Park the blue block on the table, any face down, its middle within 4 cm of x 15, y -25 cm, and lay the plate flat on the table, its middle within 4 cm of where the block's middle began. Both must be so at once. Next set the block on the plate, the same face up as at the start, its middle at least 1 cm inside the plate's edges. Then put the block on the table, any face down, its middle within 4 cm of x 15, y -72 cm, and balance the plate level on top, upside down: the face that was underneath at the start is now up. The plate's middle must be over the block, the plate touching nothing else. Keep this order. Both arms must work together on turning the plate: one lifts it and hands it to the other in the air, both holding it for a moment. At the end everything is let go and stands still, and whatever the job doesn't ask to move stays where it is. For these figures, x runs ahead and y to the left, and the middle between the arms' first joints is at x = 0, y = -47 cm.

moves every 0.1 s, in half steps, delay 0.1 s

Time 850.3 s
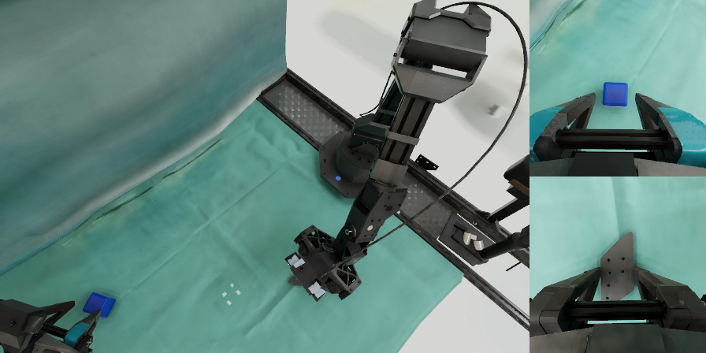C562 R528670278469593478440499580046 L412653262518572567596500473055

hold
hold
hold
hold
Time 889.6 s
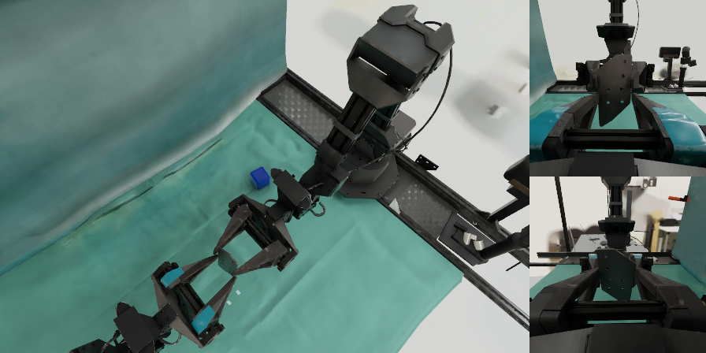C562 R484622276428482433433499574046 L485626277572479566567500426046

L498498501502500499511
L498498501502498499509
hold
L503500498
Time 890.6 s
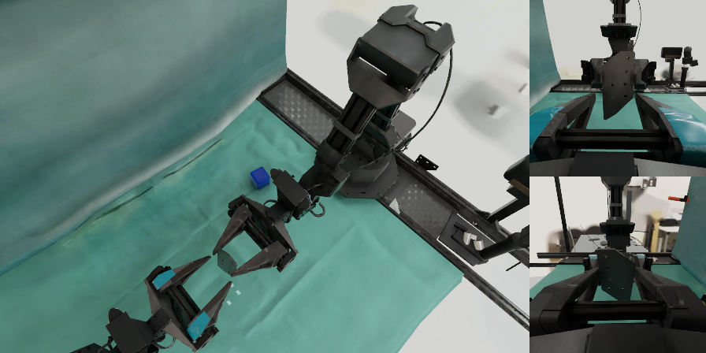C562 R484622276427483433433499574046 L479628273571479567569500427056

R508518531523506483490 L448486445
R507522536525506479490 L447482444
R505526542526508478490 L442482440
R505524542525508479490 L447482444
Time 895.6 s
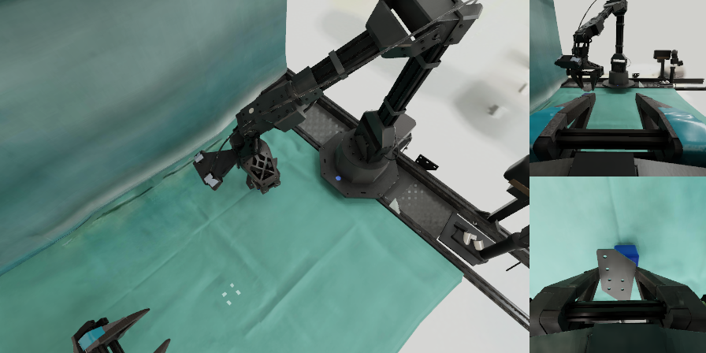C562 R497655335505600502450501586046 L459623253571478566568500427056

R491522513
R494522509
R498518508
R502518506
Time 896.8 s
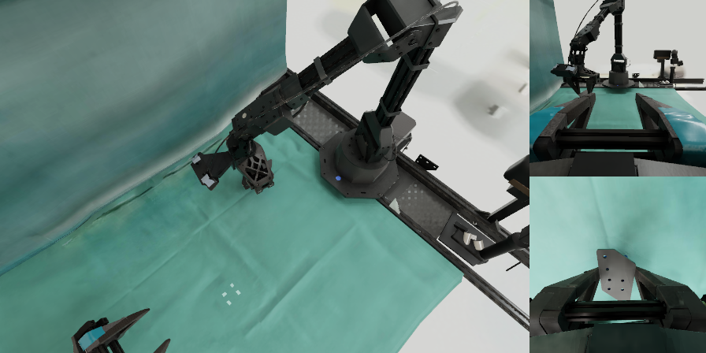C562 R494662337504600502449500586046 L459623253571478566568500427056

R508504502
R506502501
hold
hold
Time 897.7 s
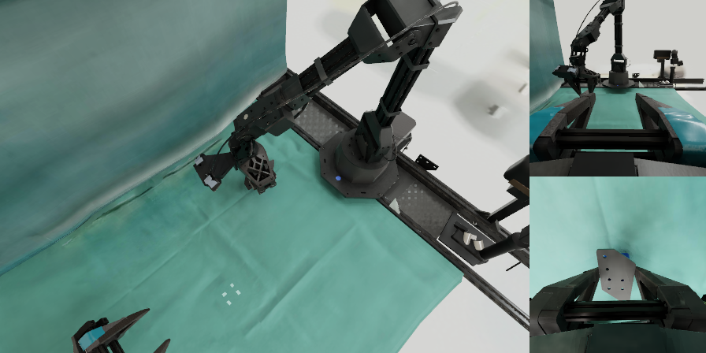C562 R496662338505600502449501586055 L459623253571478566568500427056

R500500500
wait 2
R500482500
R500466500
R496436500
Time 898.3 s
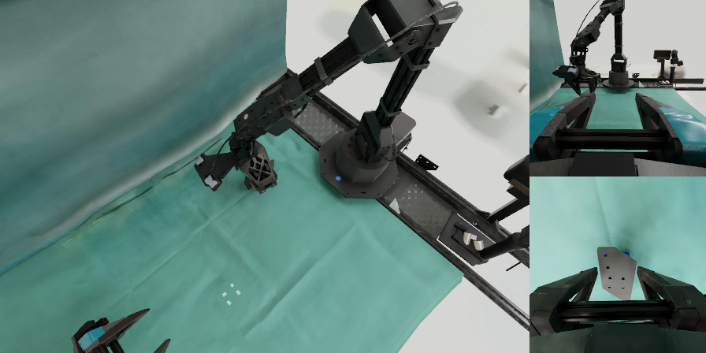C562 R497661338507600502449501586056 L459623253571478566568500427056

R489414498
R489398498
R489390498
R492424498
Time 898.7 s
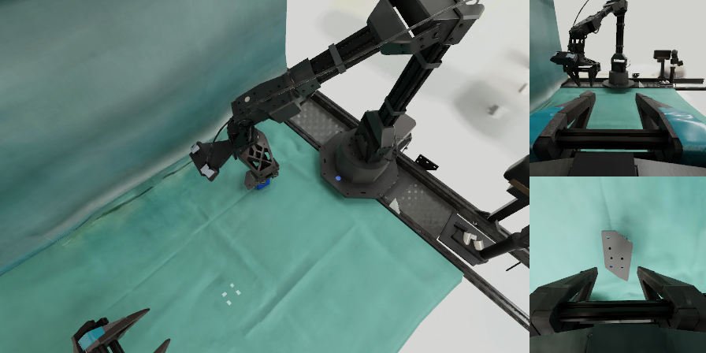C562 R497649338507600503449501586056 L459623253571478566568500427056

R492458498
R492482498
R491488496
R489488498
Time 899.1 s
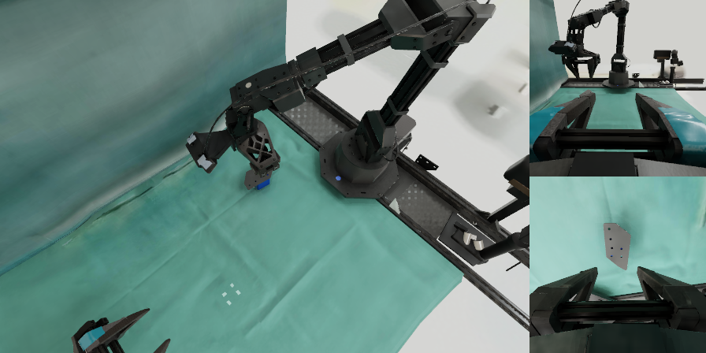C562 R497643338507600503449501586056 L459623253571478566568500427056

R491488496
R493492500
R494496499
R497498499
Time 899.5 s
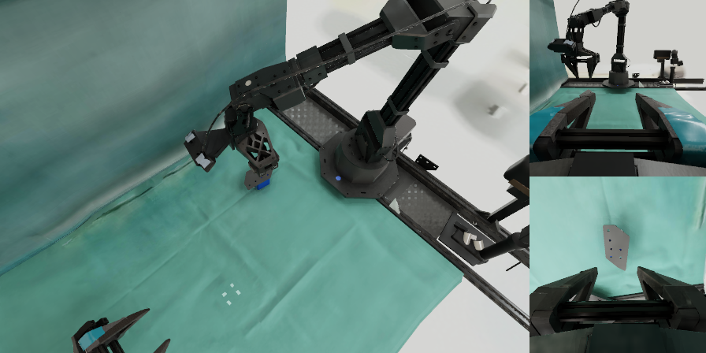C562 R496641338505600502449501586056 L459623253571478566568500427056

hold
hold
hold
hold
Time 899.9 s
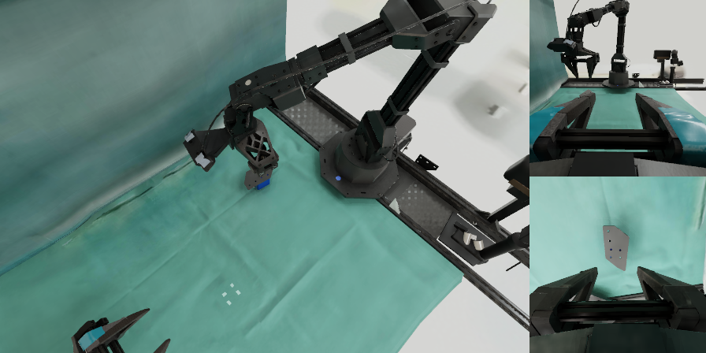C562 R496641338505600502449501586056 L459623253571478566568500427056

hold
hold
hold
hold
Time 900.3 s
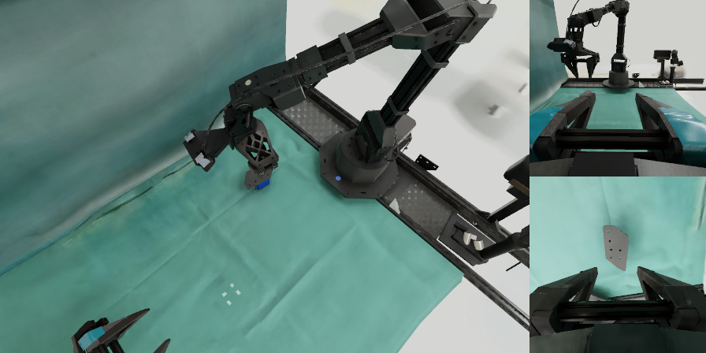C562 R495641338505600502449501586056 L459623253571478566568500427056

hold
hold
hold
hold
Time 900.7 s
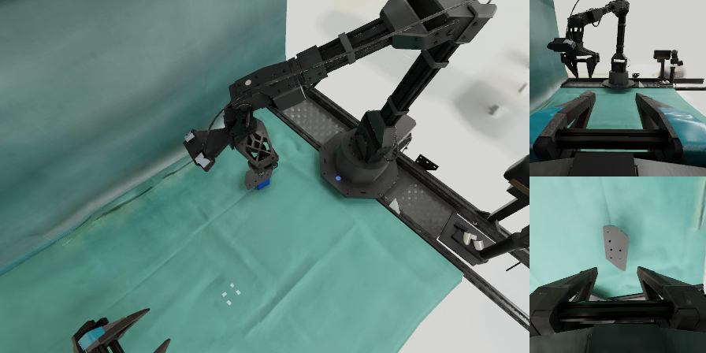C562 R495641338505600502449501586056 L459623253571478566568500427056

done
